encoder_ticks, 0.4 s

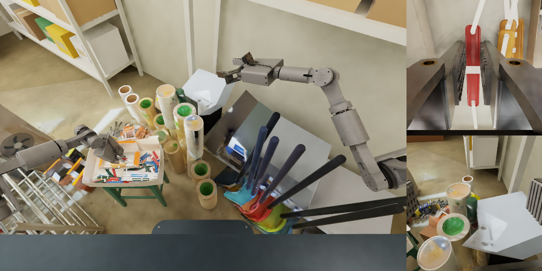R joints -69 86 92 -99 55 53 -31, 666 -84 905, 62 69 -37, 75 -66 1, 81. L joints 59 81 -48 -53 -40 53 58, 514 411 475, 17 -6 -98, -98 7 -17, 12. Torso joints 17. Base. Camera 64 -1 1357, 56 0 -83, 0 -100 0
1260,3026,3091,918,2675,2651,1698,81,2716,2972,1499,1442,1594,2653,2707,12,17,0,0,2048

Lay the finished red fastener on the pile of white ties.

1260,3026,3091,918,2675,2651,1698,81,2716,2972,1499,1443,1593,2652,2707,6,17,0,0,2048
